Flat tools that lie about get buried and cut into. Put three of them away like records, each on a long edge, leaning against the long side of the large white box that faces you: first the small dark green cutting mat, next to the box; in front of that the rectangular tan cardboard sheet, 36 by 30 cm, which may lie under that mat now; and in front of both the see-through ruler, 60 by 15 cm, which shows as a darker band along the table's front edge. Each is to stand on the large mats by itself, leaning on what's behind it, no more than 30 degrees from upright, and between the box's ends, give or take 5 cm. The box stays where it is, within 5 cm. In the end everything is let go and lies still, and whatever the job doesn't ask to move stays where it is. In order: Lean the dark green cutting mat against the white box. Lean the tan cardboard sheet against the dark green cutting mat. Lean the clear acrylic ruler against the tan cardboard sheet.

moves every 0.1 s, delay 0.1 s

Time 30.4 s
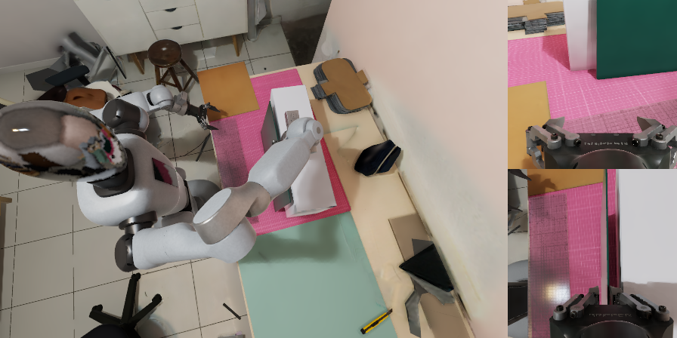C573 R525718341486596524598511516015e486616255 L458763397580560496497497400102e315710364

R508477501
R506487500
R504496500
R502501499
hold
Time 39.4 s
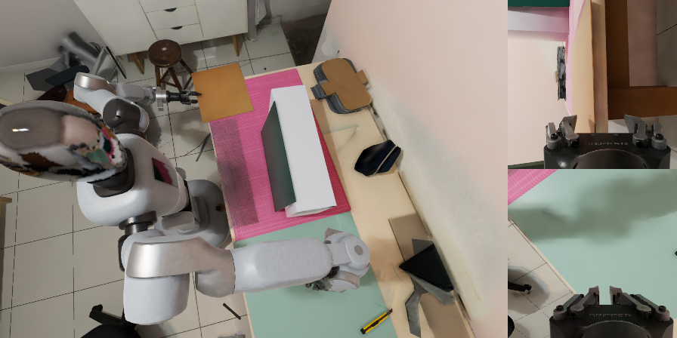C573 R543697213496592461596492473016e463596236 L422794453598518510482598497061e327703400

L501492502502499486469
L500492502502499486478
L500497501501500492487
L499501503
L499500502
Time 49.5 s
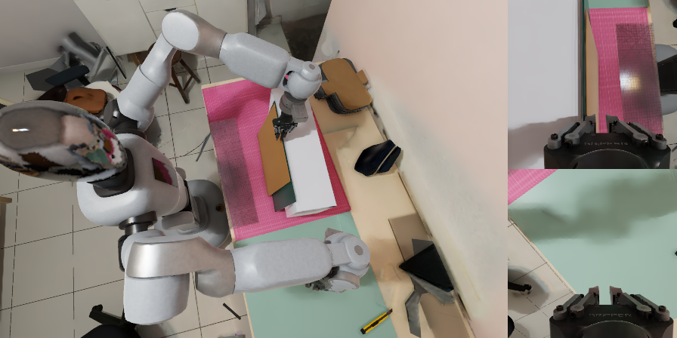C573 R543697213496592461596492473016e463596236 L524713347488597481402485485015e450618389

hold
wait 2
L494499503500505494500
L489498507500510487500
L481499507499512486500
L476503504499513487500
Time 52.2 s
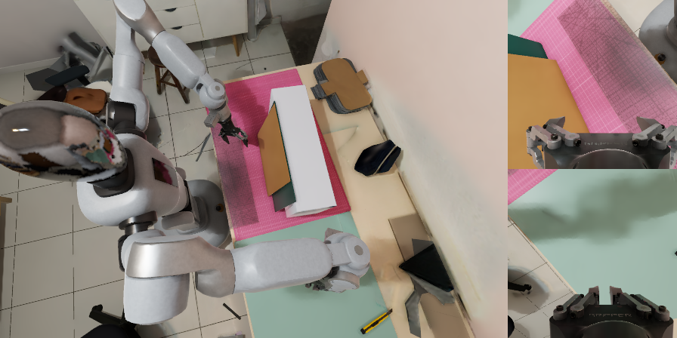C573 R543697213496592461596492473016e463596236 L479752355528590467413538531101e399639431

L482518496e489519507
L484517495498500499500
L482523497498500497500
L473529495
L484517496
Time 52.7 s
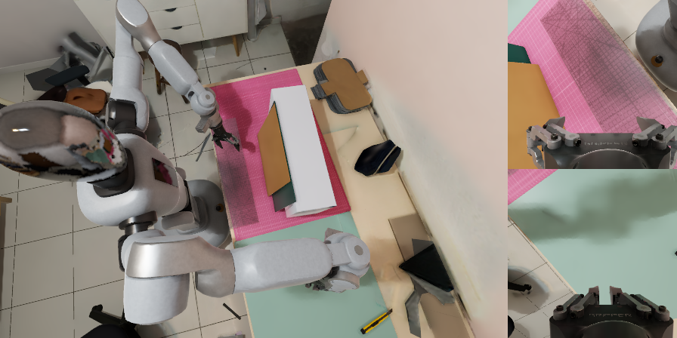C573 R543697213496592461596492473016e463596236 L469764354529589465414541531101e392649435

L485517496498500498500
L483523497498499495500
L473528494498499498500
L485515495
L485516495498499496500
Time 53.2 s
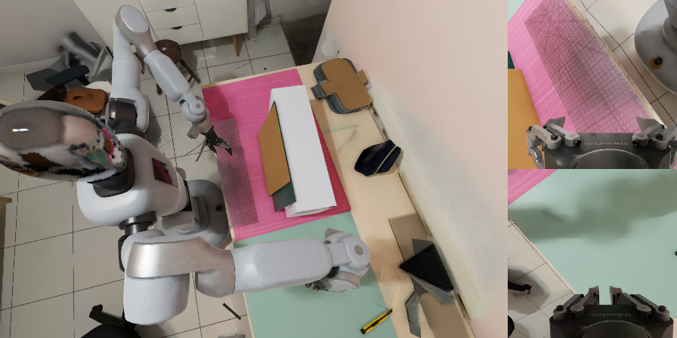C573 R543697213496592461596492473016e463596236 L460774352533587463415544530101e385658437

L483522495498498492500
L472529492498498494500
L484516496499499496500
L483516495498499492500
L484519496499499484500
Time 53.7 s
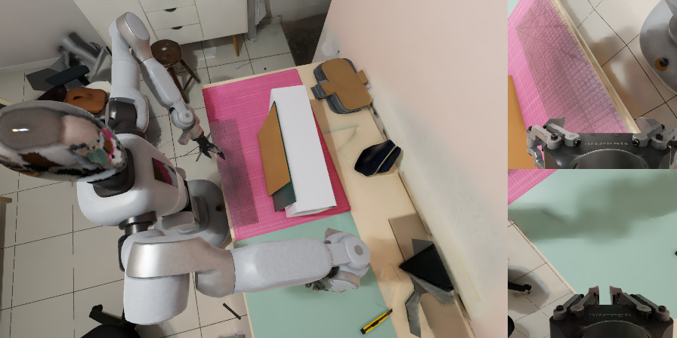C573 R543697213496592461596492473016e463596236 L454783350548579462425560528101e380664437

L479518496499498493500
L487509498500498492500
L494503497500499483500
L489508496499499484500
L494507499500499485500
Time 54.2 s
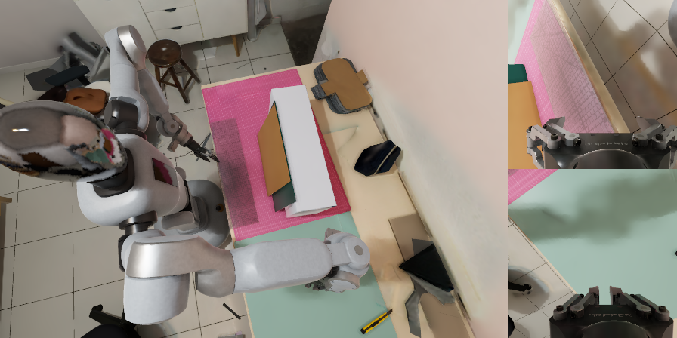C573 R543697213496592461596492473016e463596236 L447787346567563461442577525101e370674435

L502510499501499491500
L506515499
L511511498
L509508498
L506507498500500499500
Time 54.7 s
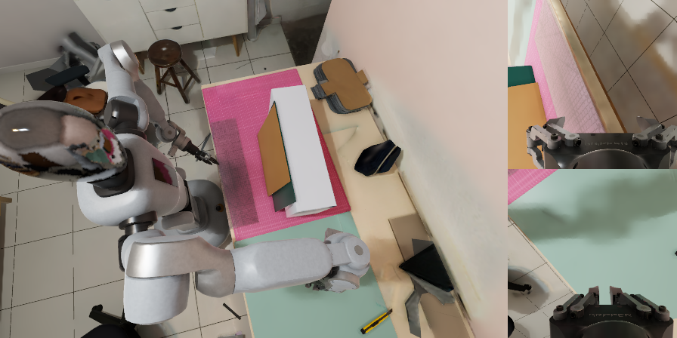C573 R543697213496592461596492473016e463596236 L450792345572558462448581526101e359686430

L505505499
L504506500
L505505499e489511492
L505505499e489511492
L505504500500499499500
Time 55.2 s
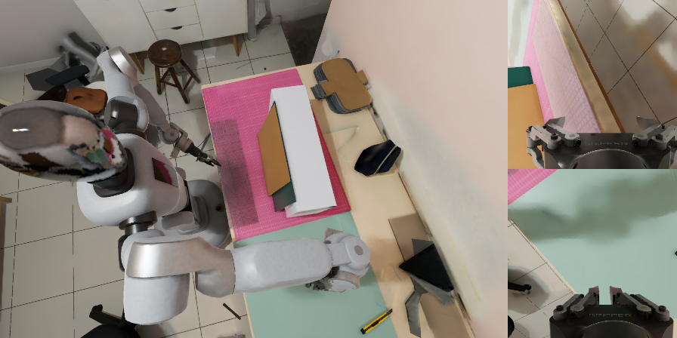C573 R543697213496592461596492473016e463596236 L452795344572558461448582526101e355690427

L503503500
hold
hold
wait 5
L512508495
L523516490
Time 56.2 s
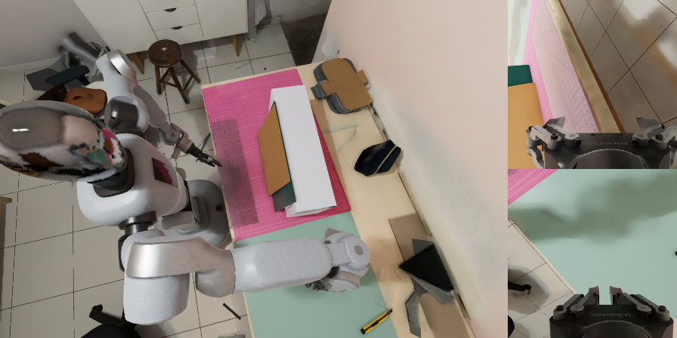C573 R543697213496592461596492473016e463596236 L454797342572557462449582526101e353695425

L524515491
L511512497
L502510501
L499511501
L501510500
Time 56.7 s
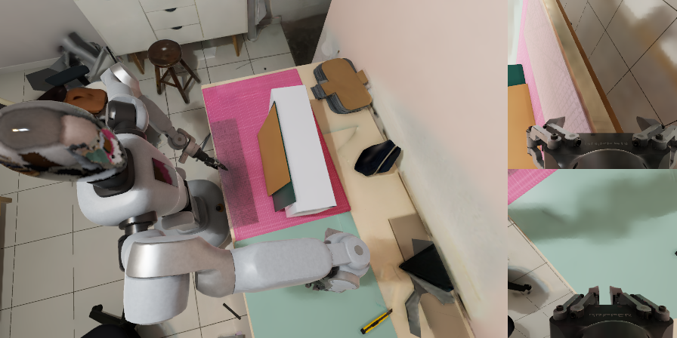C573 R543697213496592461596492473016e463596236 L460803340573557462449582525101e350705419

L489507499
L476506498
L469505495
L468505494
L475505496
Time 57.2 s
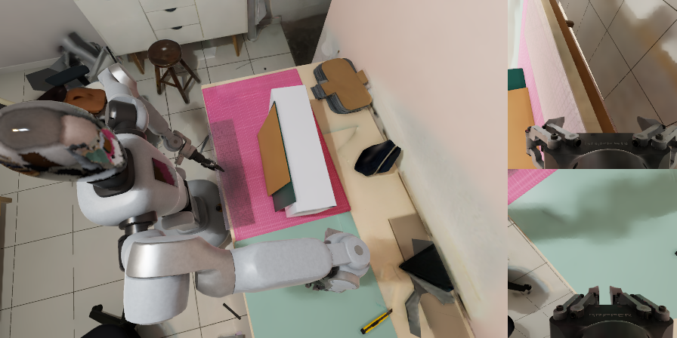C573 R543697213496592461596492473016e463596236 L452803338574555462451583525102e348703419

L482506498
L489495500499501498500
L493485500497501494500
L499484499494501489482
L502489497493501486482
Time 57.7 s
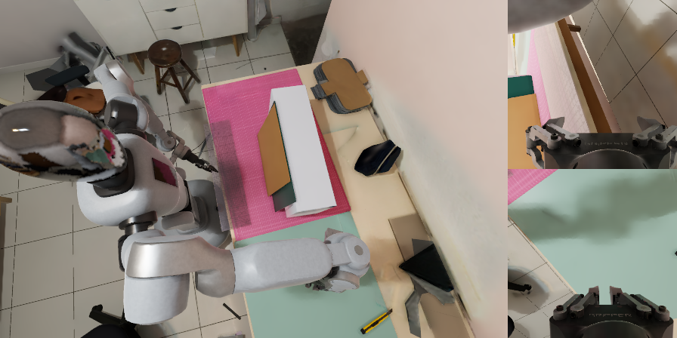C573 R543697213496592461596492473016e463596236 L449798336578545458459589520097e346701418

L501495497493501486469
L501495496492501485478
L502495498492501485469e489523479
L501496497493500486478
L503495499493500485469
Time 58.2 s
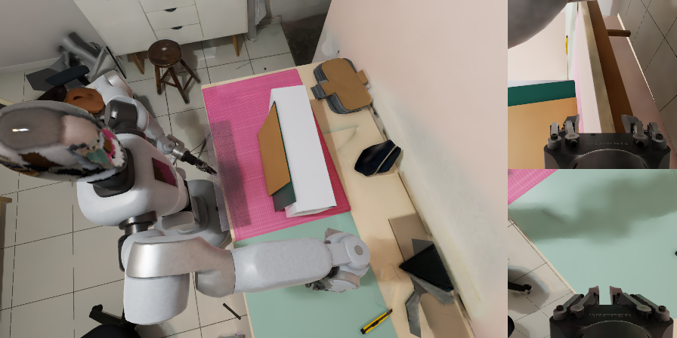C573 R543697213496592461596492473016e463596236 L450792333586515451487599506051e342710411

L503494497492501485479
L501501500496500492487
L500504501
L499501501
hold
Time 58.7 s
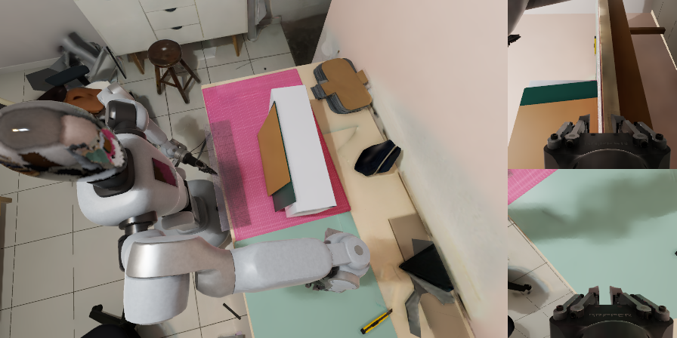C573 R543697213496592461596492473016e463596236 L451791332587500450500600499030e342718405

hold
L500499500500500500469
L500499500500500500469
L500499501500500500480
hold
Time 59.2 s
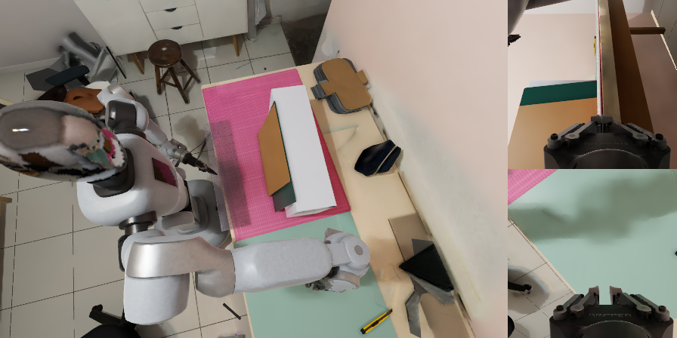C573 R543697213496592461596492473016e463596236 L451791332587500450500600499002e341716406

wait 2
L501489500500500502498
L501479500499500504498
L501471499498500505498
L502470498498500505498
L502480497
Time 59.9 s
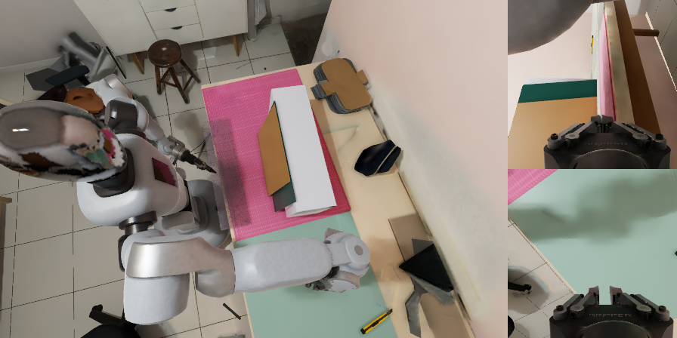C573 R543697213496592461596492473016e463596236 L450783333587507451491600498002e342709411

L502491498
hold
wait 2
L515488507499503508498
L530476513497506515498
L537460511497506514498
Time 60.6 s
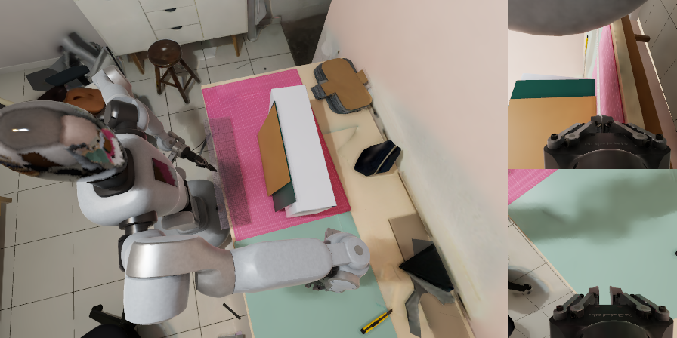C573 R543697213496592461596492473016e463596236 L456778336583517447478598497002e348698419

L531461505496504516498
L525466500496502517498
L524470498497502517498
L522475497496502517498
L523478498497502517498
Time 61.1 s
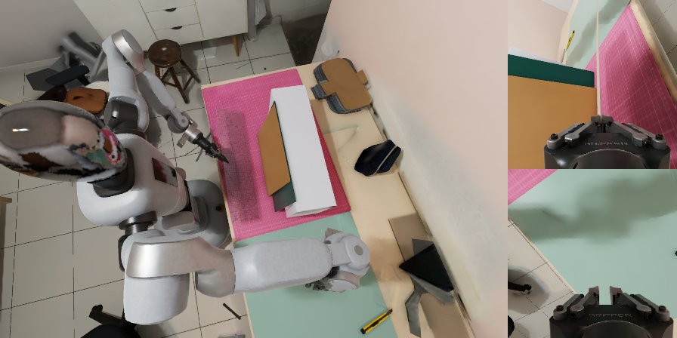C573 R543697213496592461596492473016e463596236 L470765340573540444446584491002e371674435

L522481497497502517498
L524482497497501516498
L524485498497501517498e522480499
L525485499497501516498e534473498
L526489501498501516498
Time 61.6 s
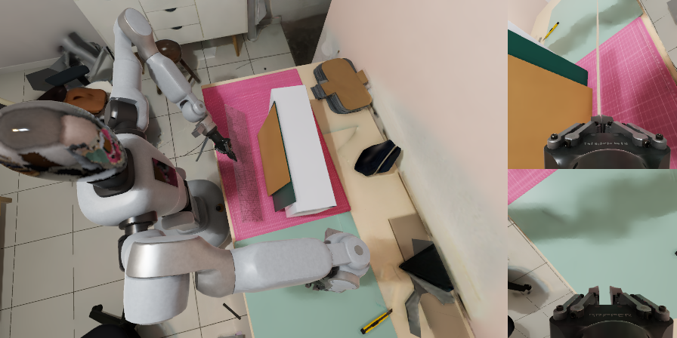C573 R543697213496592461596492473016e463596236 L481758339554559441421560487002e390656436

L525492502498500517498
L527492502499500517498
L527493502498501517498
L528493502498501517498
L530495505498499517498
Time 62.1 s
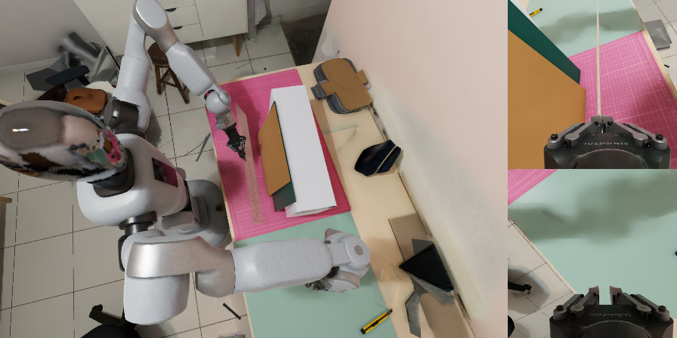C573 R543697213496592461596492473016e463596236 L491754338530571437405527485002e413643430

L530495504498499516498e540494484
L529497504498500515498
L521498504499500508498
L518503505500499505498
L513506503499499506498
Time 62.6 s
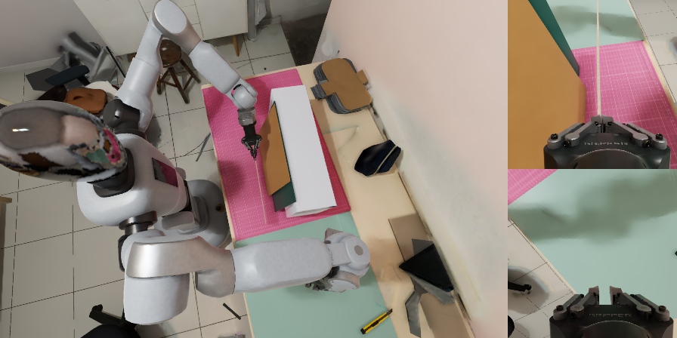C573 R543697213496592461596492473016e463596236 L501753338513574434401504484002e430640423

L514506503500500505498
L512504503
L509504502499500502498
L507504502
L507504502
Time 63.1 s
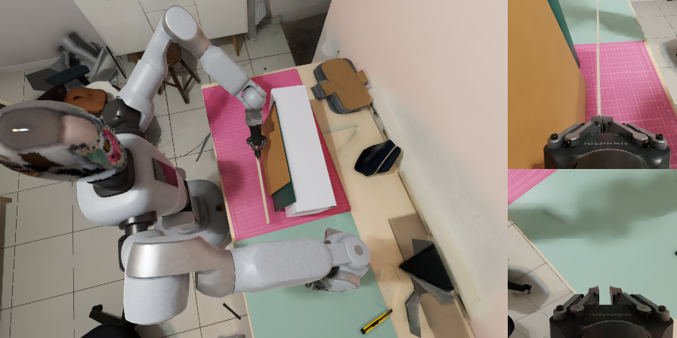C573 R543697213496592461596492473016e463596236 L505757339508575434401497484002e436642420

L507502501500500501498
L506502500
L506502501500500501498
L504500501
L503499501
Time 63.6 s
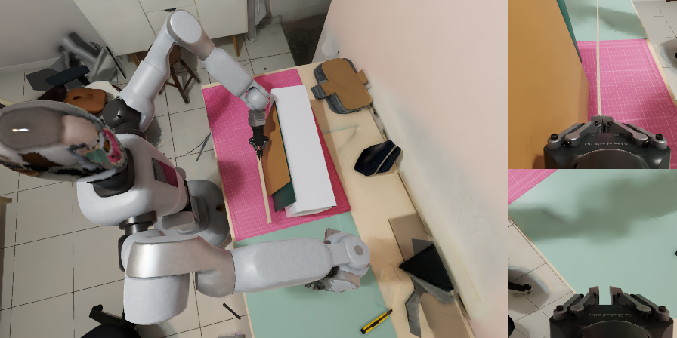C573 R543697213496592461596492473016e463596236 L507759339507575434401495485002e439643419

L502498500
hold
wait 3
L501499500500500500523
L501499500500500500523
L500500501500500500519
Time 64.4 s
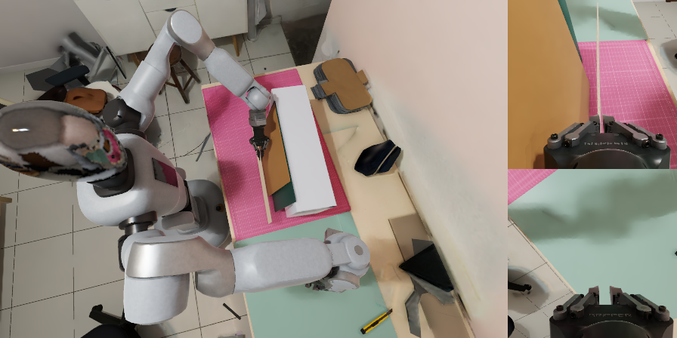C573 R543697213496592461596492473016e463596236 L508758339507575434401496484019e439643418

L499501501500500500506
hold
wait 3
L504500501501500493500
L509499502502500486500
L508497500502500485500
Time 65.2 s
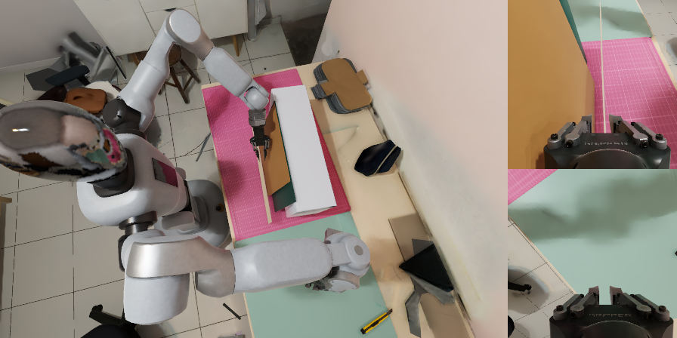C573 R543697213496592461596492473016e463596236 L510758340515575435401507484024e437643420

L507496498502500485500
L504489497501500490500
L500483497500501495500
L498478501500501497500
L493477504
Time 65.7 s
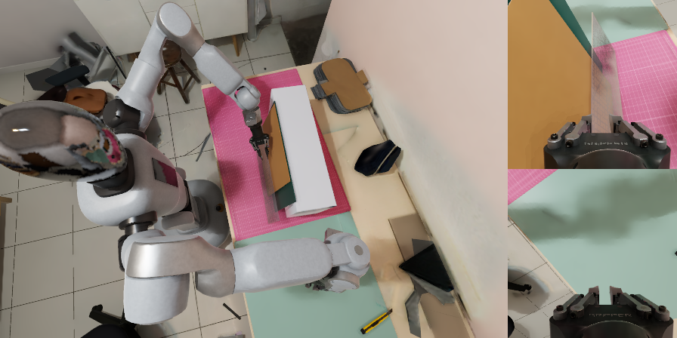C573 R543697213496592461596492473016e463596236 L513752341527572437404523485024e428641424

L481478510e467497514
L472479514e457501517
L469482514
L470485512
L474488511
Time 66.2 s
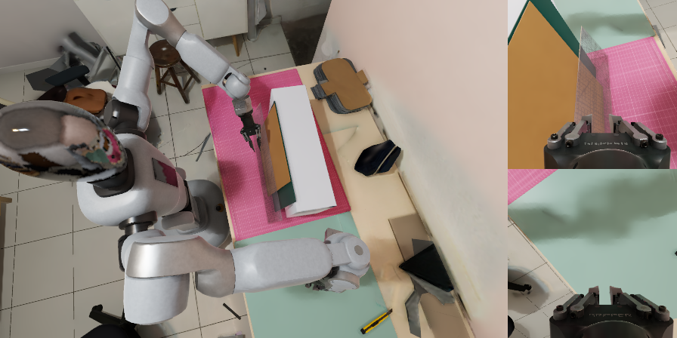C573 R543697213496592461596492473016e463596236 L500742348528573437404523485024e411640430

L484492505
L487493504
L486494506
L488494506
L490495504
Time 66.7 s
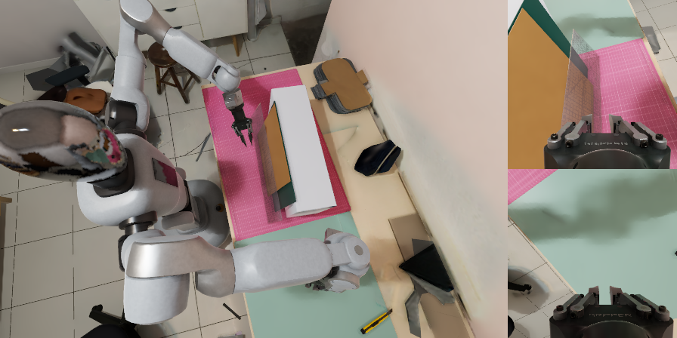C573 R543697213496592461596492473016e463596236 L493738352527572437404523485024e398643433

L492496503
L493497503
L494497502
L494497502
L494498502
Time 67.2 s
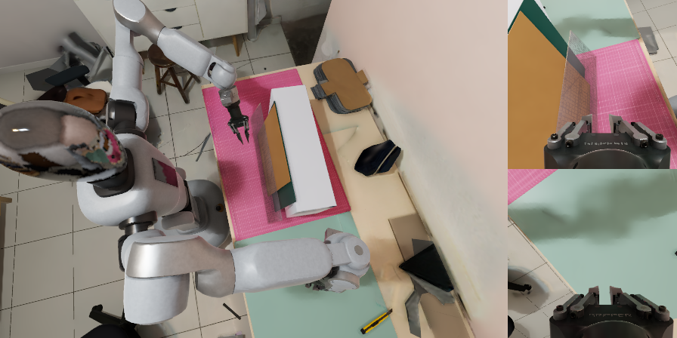C573 R543697213496592461596492473016e463596236 L489736353527572437404523485024e393646434

L495498502
L496498501
L498499500
hold
hold
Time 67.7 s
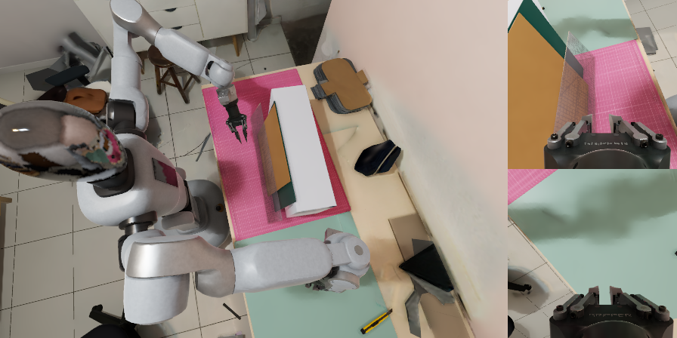C573 R543697213496592461596492473016e463596236 L488736354527572437404523485024e390648435

hold
hold
hold
hold
hold
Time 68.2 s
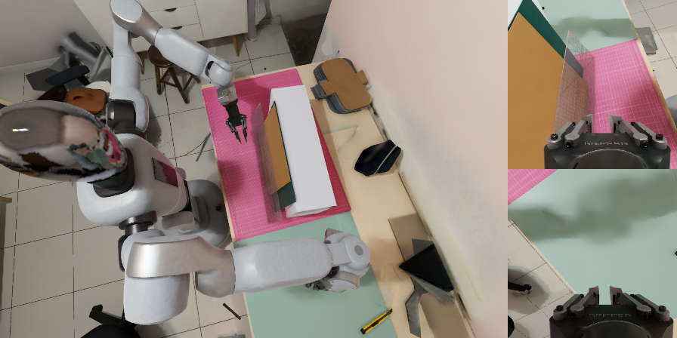C573 R543697213496592461596492473016e463596236 L488736354527572437404523485024e390648435

hold
hold
hold
hold
hold
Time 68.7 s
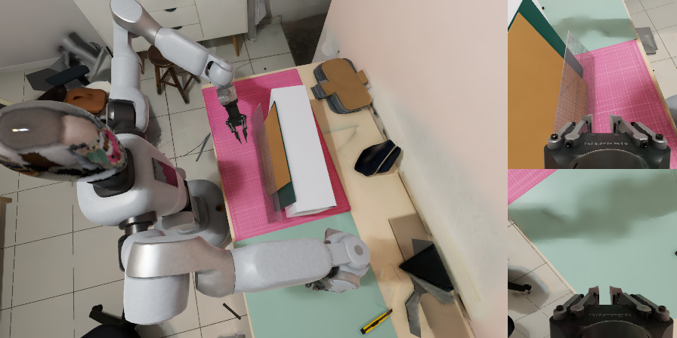C573 R543697213496592461596492473016e463596236 L488736354527572437404523485024e390648435

done
